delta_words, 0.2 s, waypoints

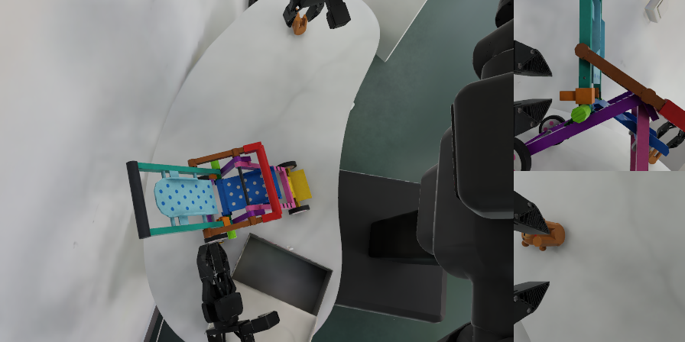R 114 837 650, -16 98 12, -92 -10 -38, 58. L -108 805 13, -25 0 97, 56 81 15, 29. Camera 963, 0 97 24, 100 0 0

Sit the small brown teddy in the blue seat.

R right 10 down 9 away 14 tipaway 1 tipright 1 open 1 L right 0 open 1
